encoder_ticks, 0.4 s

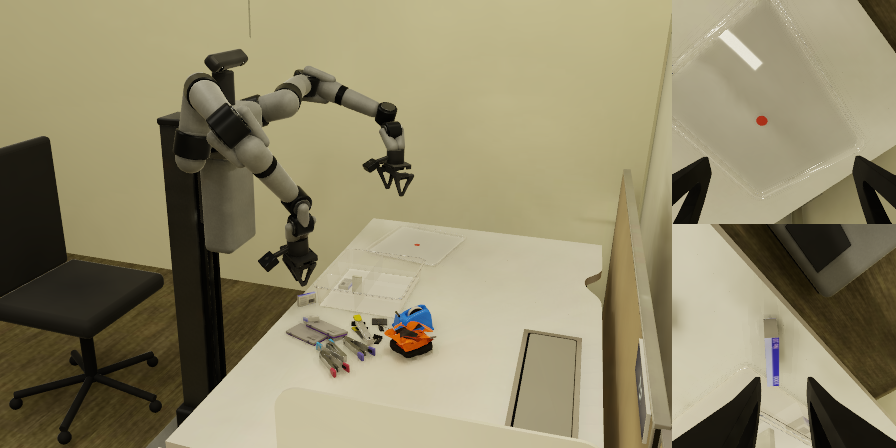R joints -80 41 -113 -108 -92 -33 -10, 253 -103 77, -1 17 -99, -78 62 12, 29. L joints -18 97 -19 -110 -16 -41 -64, 362 413 196, 0 0 -100, -71 70 0, 89. Camera 943 -1638 850, -34 88 -34, 93 36 0
1135,2514,760,820,1006,1672,1934,29,1840,3153,1837,801,1862,1582,1314,89

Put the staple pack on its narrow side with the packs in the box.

1148,2509,759,831,995,1682,1932,29,1840,3153,1837,801,1862,1582,1314,89
